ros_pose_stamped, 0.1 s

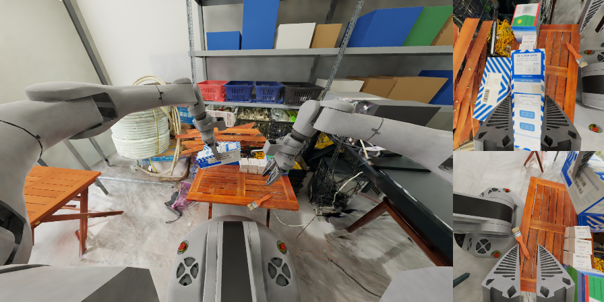R 321 -159 150, 7 29 -95, 99 7 10, 45. L 493 80 185, 22 -26 -94, -97 -10 -20, 87. Base. Camera -122 27 600, 83 0 -55, 0 -100 0
right_pose: {position: {x: 0.3205, y: -0.1587, z: 0.1503}, orientation: {x: -0.667, y: -0.729, z: -0.133, w: 0.072}}
right_gripper: {position: 0.0451}
left_pose: {position: {x: 0.4935, y: 0.0798, z: 0.1852}, orientation: {x: 0.723, y: -0.669, z: 0.171, w: 0.022}}
left_gripper: {position: 0.0869}
base: {forward: 0.0000, left: 0.0000, turn_left: 0.000}

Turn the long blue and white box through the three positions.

right_pose: {position: {x: 0.3206, y: -0.1588, z: 0.1504}, orientation: {x: -0.668, y: -0.729, z: -0.134, w: 0.071}}
right_gripper: {position: 0.0443}
left_pose: {position: {x: 0.5009, y: 0.0879, z: 0.1614}, orientation: {x: 0.718, y: -0.682, z: 0.139, w: -0.011}}
left_gripper: {position: 0.0476}
base: {forward: -0.0003, left: 0.0000, turn_left: -0.001}
